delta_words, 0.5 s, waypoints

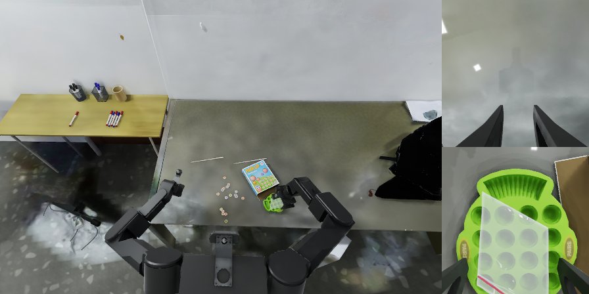R 310 1298 497, -34 94 -7, -26 -2 96, 83. L -271 1249 546, 8 96 27, 95 0 -30, 28. Camera 1330, -2 83 56, 100 2 0

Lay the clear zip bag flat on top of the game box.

R left 3 tipleft 1 close 24 L right 0 open 1
